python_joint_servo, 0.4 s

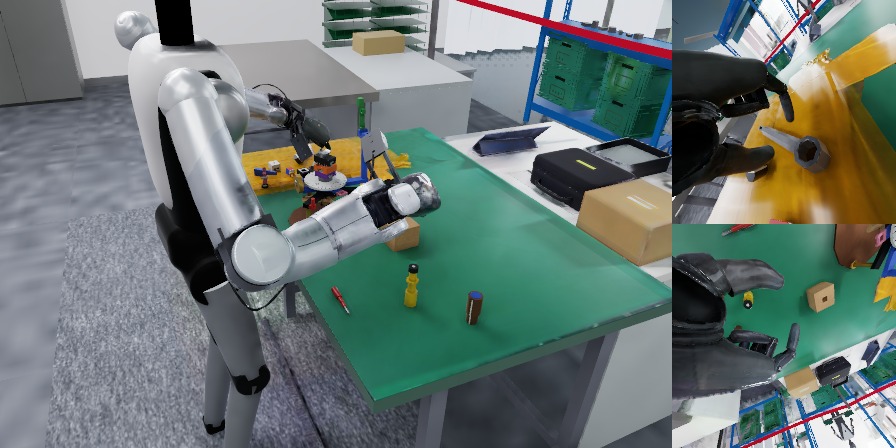R joints -8 -43 2 -99 -1 31 1, 399 -320 245, 13 71 -70, 98 -1 17, 49, tips 79 127 74, 41 142 146, 26 99 68, 2 107 72, -20 113 68. L joints -43 28 -47 -49 -56 -15 -9, 503 342 49, 10 15 -98, -84 54 0, 39, tips 53 -122 95, 5 -138 150, -8 -97 68, -29 -99 69, -49 -97 67. Camera -161 -1176 768, 38 77 -51, 90 -44 0
right.servo_j([-0.145, -0.753, 0.034, -1.723, -0.020, 0.549, 0.010])
right.gripper.move(0.049)
right.move_thumb(0.079, 0.127, 0.074)
right.move_index(0.041, 0.142, 0.146)
right.move_middle(0.026, 0.099, 0.068)
right.move_ring(0.002, 0.107, 0.072)
right.move_little(-0.020, 0.113, 0.068)
left.servo_j([-0.753, 0.481, -0.826, -0.858, -0.973, -0.265, -0.158])
left.gripper.move(0.039)
left.move_thumb(0.053, -0.122, 0.095)
left.move_index(0.005, -0.138, 0.150)
left.move_middle(-0.008, -0.097, 0.068)
left.move_ring(-0.029, -0.099, 0.069)
left.move_little(-0.049, -0.097, 0.067)

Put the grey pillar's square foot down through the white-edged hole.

right.gripper.move(0.053)
right.move_thumb(0.079, 0.127, 0.073)
right.move_index(0.041, 0.141, 0.146)
right.move_ring(0.002, 0.107, 0.071)
left.servo_j([-0.780, 0.421, -0.843, -0.685, -0.994, -0.164, -0.205])
left.gripper.move(0.033)
left.move_thumb(0.051, -0.124, 0.092)
left.move_index(0.005, -0.135, 0.149)
